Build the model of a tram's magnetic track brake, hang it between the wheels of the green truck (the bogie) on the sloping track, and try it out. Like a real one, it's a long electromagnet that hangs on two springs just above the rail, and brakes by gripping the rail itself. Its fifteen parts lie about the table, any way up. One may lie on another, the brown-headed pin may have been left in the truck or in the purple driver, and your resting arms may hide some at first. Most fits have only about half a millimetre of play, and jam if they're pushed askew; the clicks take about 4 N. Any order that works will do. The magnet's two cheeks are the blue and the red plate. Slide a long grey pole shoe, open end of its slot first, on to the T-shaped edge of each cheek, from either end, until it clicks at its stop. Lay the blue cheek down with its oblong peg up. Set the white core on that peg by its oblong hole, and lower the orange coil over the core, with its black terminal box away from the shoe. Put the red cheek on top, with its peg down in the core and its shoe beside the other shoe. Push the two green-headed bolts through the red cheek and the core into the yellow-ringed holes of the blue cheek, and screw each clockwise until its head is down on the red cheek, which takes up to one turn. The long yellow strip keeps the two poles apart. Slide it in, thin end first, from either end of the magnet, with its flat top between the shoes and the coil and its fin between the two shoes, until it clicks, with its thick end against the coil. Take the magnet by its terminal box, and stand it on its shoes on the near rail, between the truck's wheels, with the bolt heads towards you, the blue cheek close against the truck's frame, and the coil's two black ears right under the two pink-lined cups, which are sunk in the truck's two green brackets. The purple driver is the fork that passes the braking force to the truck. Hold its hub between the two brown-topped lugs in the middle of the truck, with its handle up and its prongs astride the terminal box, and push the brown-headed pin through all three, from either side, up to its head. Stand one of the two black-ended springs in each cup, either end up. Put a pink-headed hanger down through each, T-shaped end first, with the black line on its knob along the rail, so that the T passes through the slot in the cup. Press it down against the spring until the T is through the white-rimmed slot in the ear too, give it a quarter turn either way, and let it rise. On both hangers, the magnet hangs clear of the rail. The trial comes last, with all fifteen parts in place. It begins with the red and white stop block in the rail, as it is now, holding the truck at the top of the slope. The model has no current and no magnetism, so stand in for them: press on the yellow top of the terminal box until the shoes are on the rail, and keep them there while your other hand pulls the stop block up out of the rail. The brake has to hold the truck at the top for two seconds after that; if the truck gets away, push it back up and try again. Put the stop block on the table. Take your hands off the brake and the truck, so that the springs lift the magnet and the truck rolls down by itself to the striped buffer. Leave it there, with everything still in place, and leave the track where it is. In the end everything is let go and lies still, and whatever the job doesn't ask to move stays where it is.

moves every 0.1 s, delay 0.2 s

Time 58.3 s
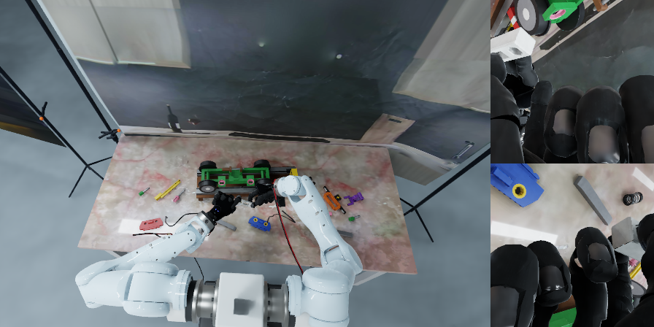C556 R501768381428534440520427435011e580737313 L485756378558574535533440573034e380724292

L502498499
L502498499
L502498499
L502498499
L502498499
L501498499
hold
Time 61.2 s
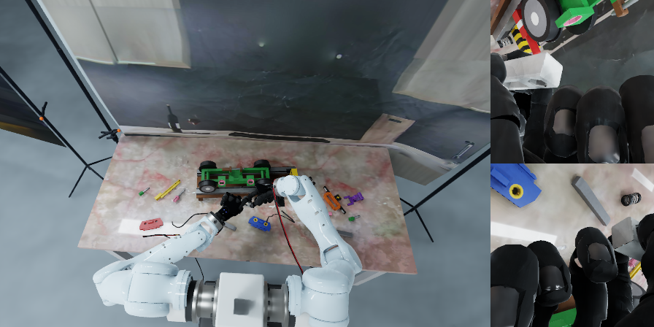C556 R500768381428534439520427435010e580737313 L493765382560572536532437571026e389734294

L500501501500500500487
L500501500500500500487
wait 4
R500500500500500500526
R500500500500500500526
R500499500500500500516
hold
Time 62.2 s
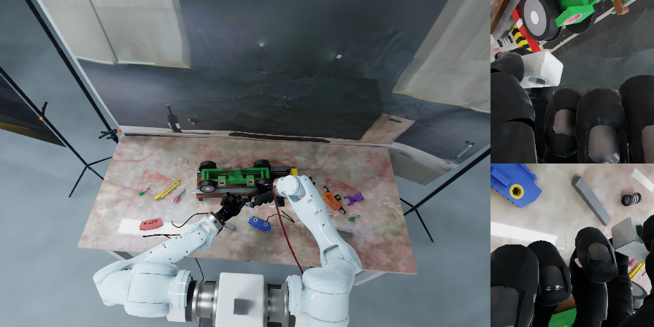C556 R500768381428534439520427435022e580737313 L493765382560571536532437571017e389734294

hold
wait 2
R504498504
R508497507
R513495512
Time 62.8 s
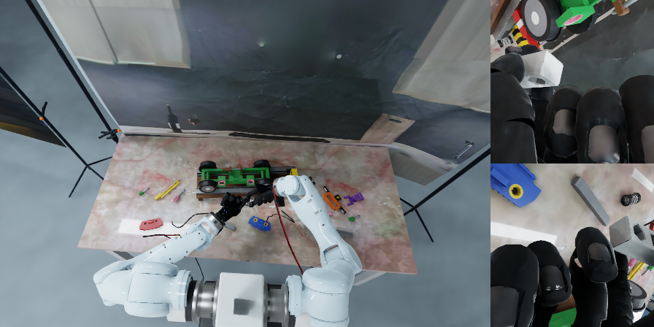C556 R500768381428534439520427435030e580737314 L493765382560572536532437571017e389734294

R514494513
R513494512
R511496509
R509497507
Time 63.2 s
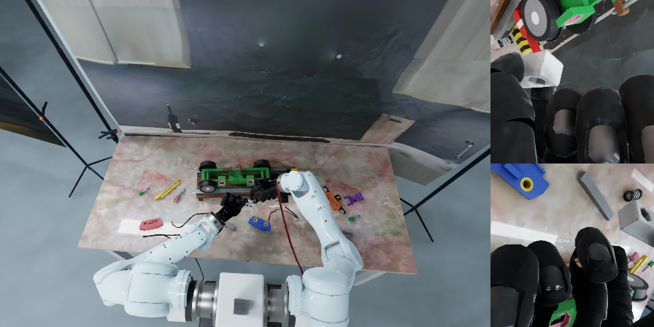C556 R505765385428534439521427435030e581735316 L493765382560572536532437571017e389734294

R505499505
R504499504
R505498504
R506497505
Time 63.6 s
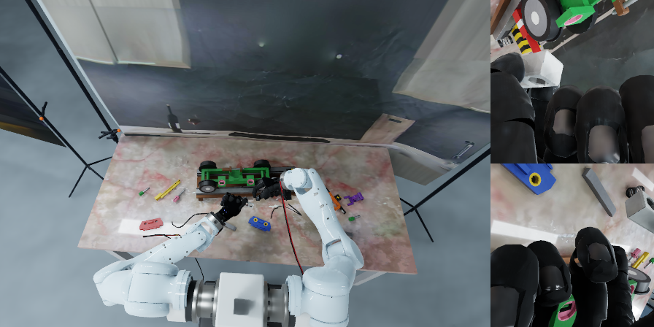C556 R508764387428534439520427435030e581734317 L493765382560572536532437571017e389734294

R507498506
R505499505
R503499503
hold
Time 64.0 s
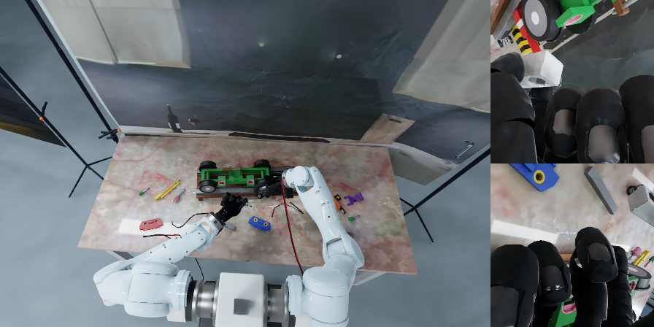C556 R510763389428534439520427435030e582733318 L493765382560572536532437571017e389734294

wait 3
L504508500495501499490
L508516499491501499490
L513526499486502499490
L518533497481503498490
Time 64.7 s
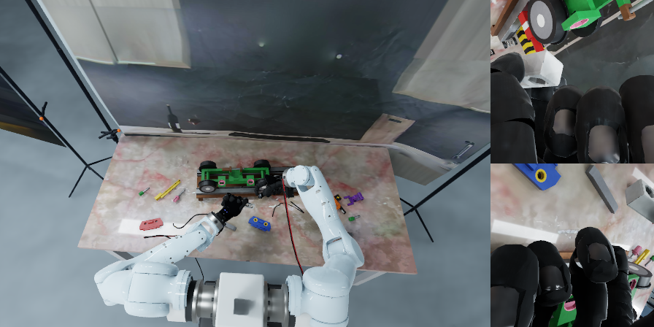C556 R510763389428534439520427435030e582732319 L494768381560573532532440573017e390735294

L520537498479504498490
L521540498478504497490
L521542499477503497490
L521543499477504498490
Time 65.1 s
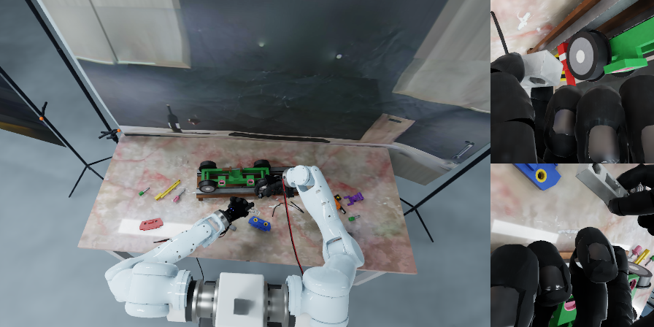C556 R510763389428534439520427435030e582732319 L502782380564577507535463586017e397739298

L518536500481503498490
L514530501484502499490
L510522500488502499490
L507515501492501499490
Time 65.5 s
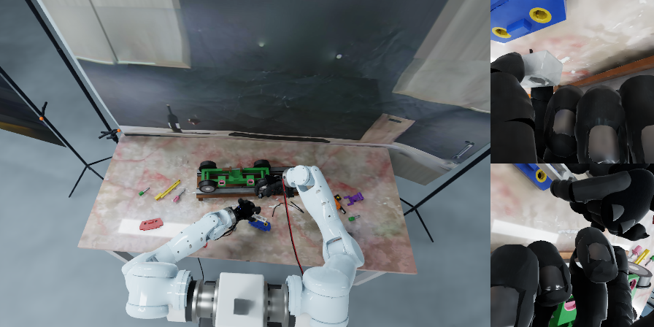C556 R510763389428534439520427435030e582732319 L510797378566573481538490592017e407744304

L503508501496501500490
L501503501
hold
hold
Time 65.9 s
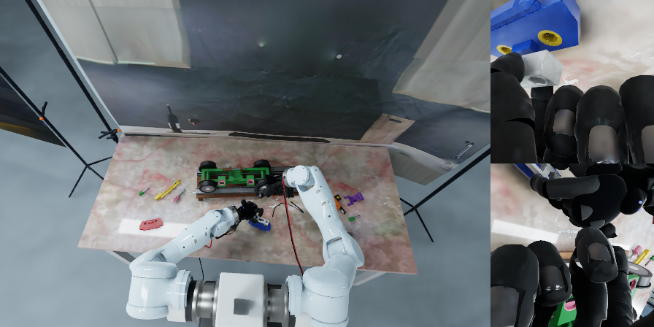C556 R510763389428534439520427435030e582732319 L512803378566570472540499592017e412745307

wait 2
L500502499
L500503499
L500504500
L500505499
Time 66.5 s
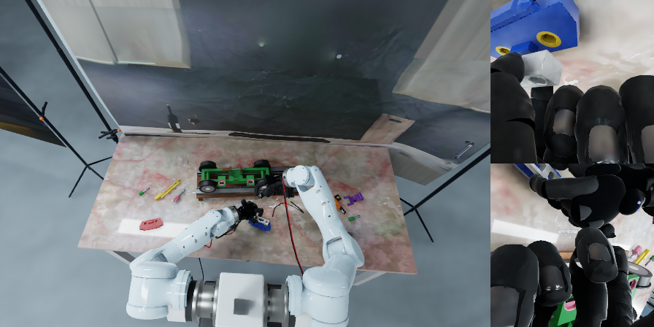C556 R510763389428534439520427435030e582732319 L512803378566570472540499592017e412745307

L500505499
L500504499
L500504500
L500504500
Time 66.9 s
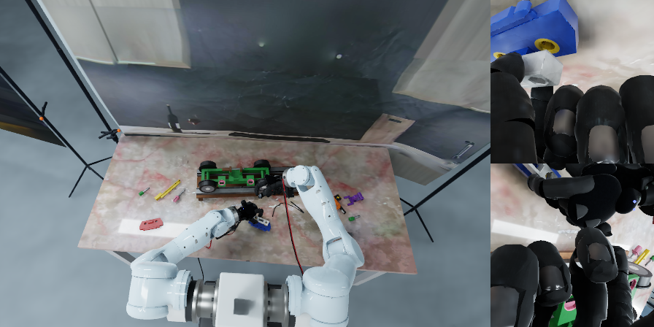C556 R510763389428534439520427435030e582732319 L512805378566570472540499592017e412745307

L500504500
L500503500
L500504500
L500504500
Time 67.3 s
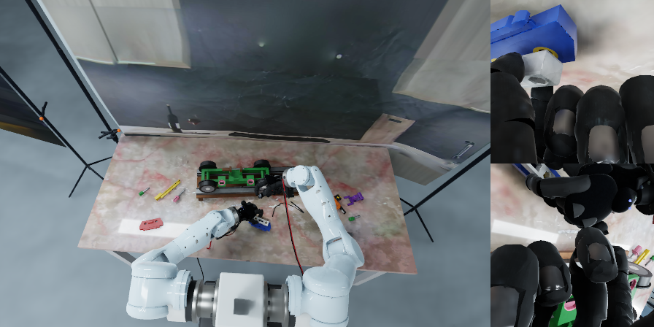C556 R510763389428534439520427435030e582732319 L512806378565570472540499592017e413746307

L500503500
hold
L499502499
L499502499
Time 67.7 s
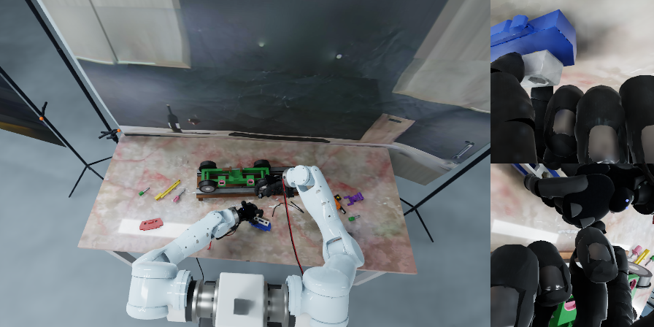C556 R510763389428534439520427435030e582732318 L513807378566570472540499592017e413746307

L499502499
L499502499
L499502499
L499502499
L499502499
hold
L500500500
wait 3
R510500502502502500523 L500500500500500500520
R521499504503504499523 L500500500500500500520
R535498506506507498511 L500500500500500500513
R542496507508509498500
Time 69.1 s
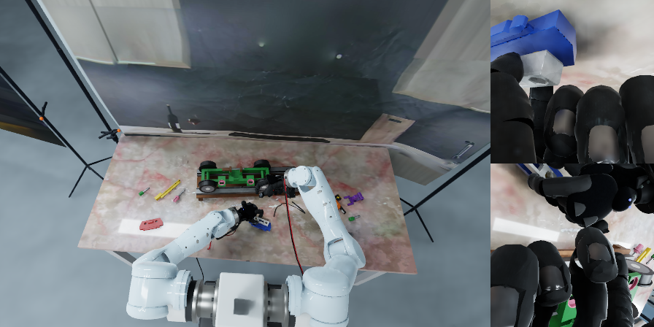C556 R513763390427535441519428434047e584732317 L513807378566570472540499591024e414746307

R550496508509511497500
R553496509509511497500
R555496509509511497500
R554496509509511498500
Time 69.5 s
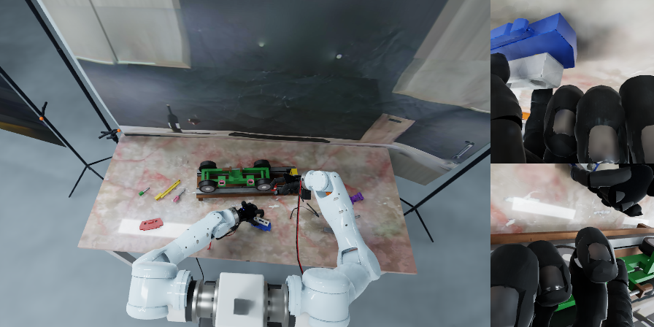C556 R532762393422544456506435424053e593730308 L513807378566570472540499591031e414746307

R554498509509511497500
R555500509509512495500
R552510510508514490500
R550520510506516485500
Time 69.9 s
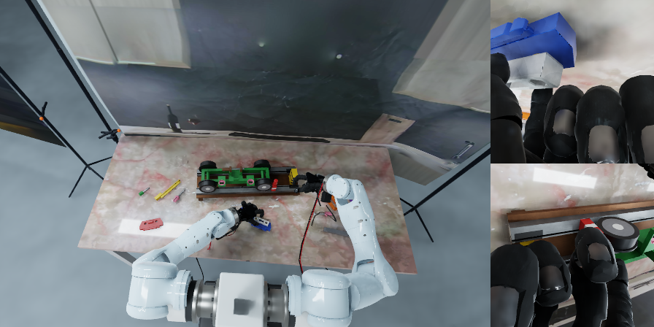C556 R555760397418553476490446416053e602726297 L513807378566570472540499592031e414746307

R541530509503518482500
R537537509502519479500e498505491
R531540507501518478500
R529540508501518478500
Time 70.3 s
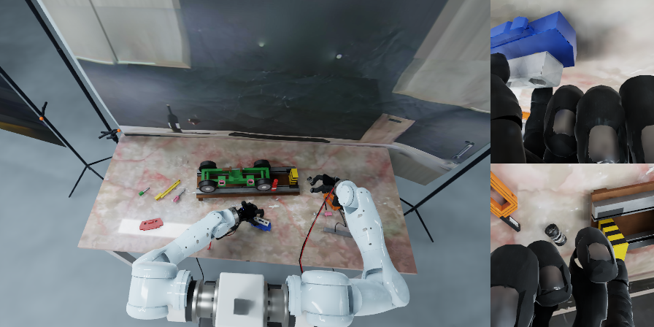C556 R577769402431573501456460420053e605724291 L513807378566570472540499592031e414746307

R529540509501517478500
R530541509501517479500
R525536508501515482500
R520530506500513485500
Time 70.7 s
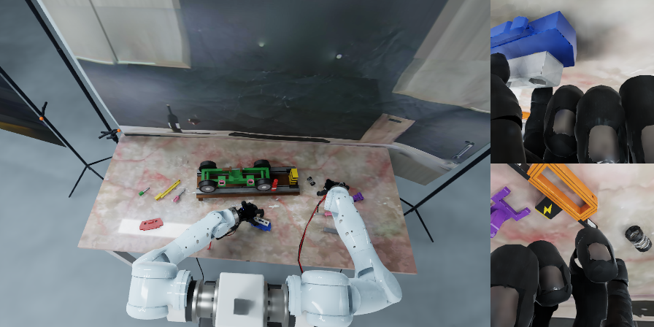C556 R592785405462591517425482436053e602728292 L513807378566570472540499592031e414746307

R515521505500509489500
R510516504500506493500
R505508503500503496500e488509503
R500503501e493507500
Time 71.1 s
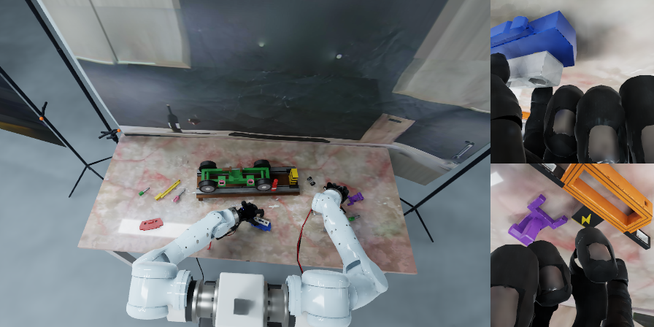C556 R600796408485596522414498450053e595733298 L513807378566570472540499592031e414746307

hold
hold
hold
hold
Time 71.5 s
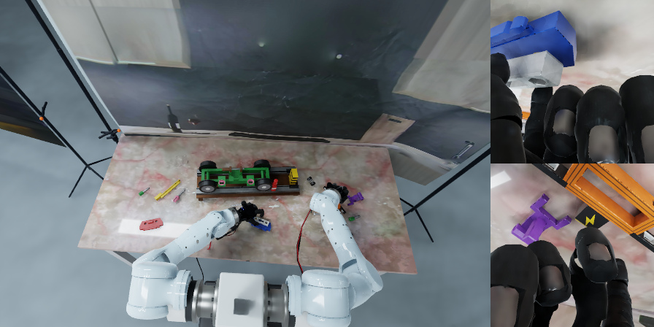C556 R601797408487597522413500451053e593735299 L513807378566570472540499592031e414746307

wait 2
R502504502
R504508504
R507513507
R509516509
R507519507e484509506
R504520505e483510505
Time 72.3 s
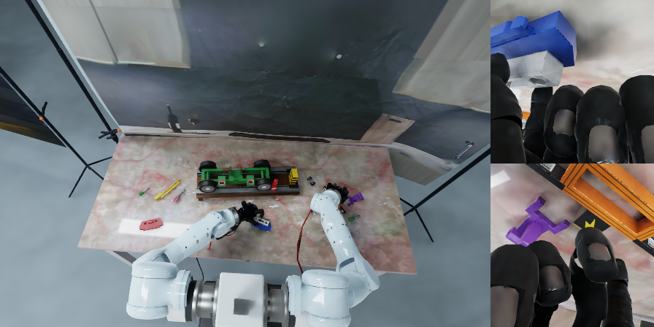C556 R603801410487597522413500451053e590736301 L513807378566570472540499592031e414746307

R501518503
R502513502
R501507502
R500504501
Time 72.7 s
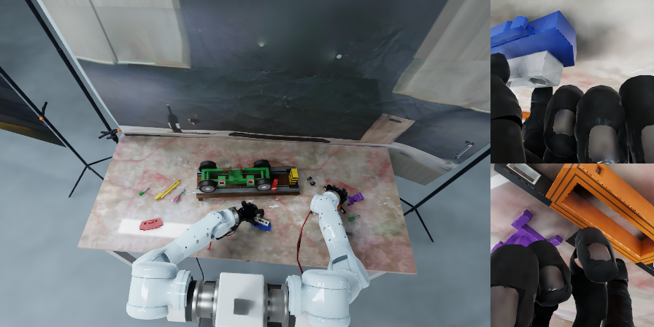C556 R604809411487597522413499451053e585739303 L513807378566570472540499592031e414746307

hold
hold
R499499501501500500460
R499499501501500500460
